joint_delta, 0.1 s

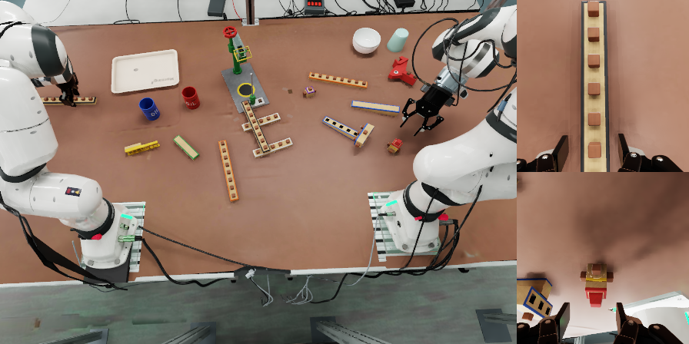R joints -16 12 -7 -139 17 107 8, 285 -576 89, -51 50 -70, -70 -72 -1, 54. L joints -8 35 28 -120 -6 155 -67, 554 765 20, 1 25 -97, 100 -5 0, 57. Camera -257 11 1030, 39 -1 -92, -5 -100 -1

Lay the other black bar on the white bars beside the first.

R500500500500500501501499 L501508499506496503502501
